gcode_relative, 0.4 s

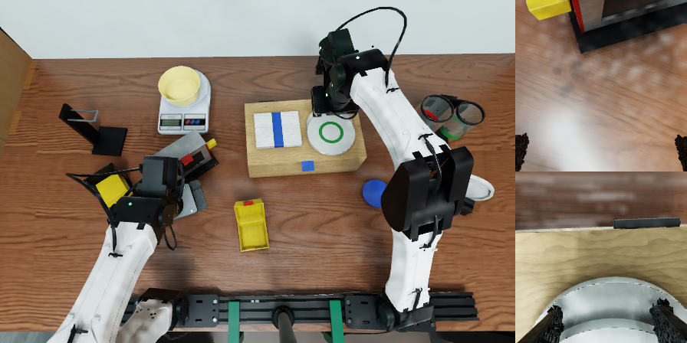R 485 -125 124, 27 1 -96, 8 -100 1, 49. L 249 244 99, 35 7 -94, 32 -95 4, 88. Camera 64 34 799, 35 3 -94, 1 -100 -3

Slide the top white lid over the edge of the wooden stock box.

T1 G91 G1 X0.2 Y0.4 Z-0.1 A0.2 B-0.2 C0.1 S50.2
T2 G91 G1 X-6.5 Y-107.1 Z17.6 A-5.3 B4.6 C-9.4 S87.5
